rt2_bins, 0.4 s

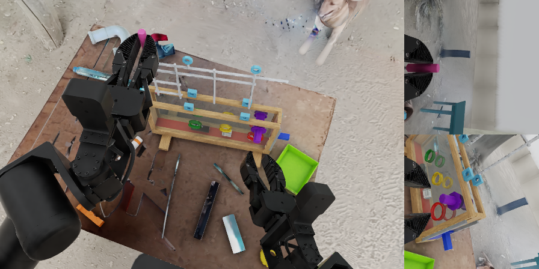R 422 -18 136, 79 47 -39, 31 -86 -40, 36. L 459 240 371, 98 19 -4, 19 -98 4, 13. Camera 151 5 845, 37 15 -92, 37 -93 0

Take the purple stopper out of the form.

0 135 126 144 144 139 99 163 125 145 142 72 142 142 255
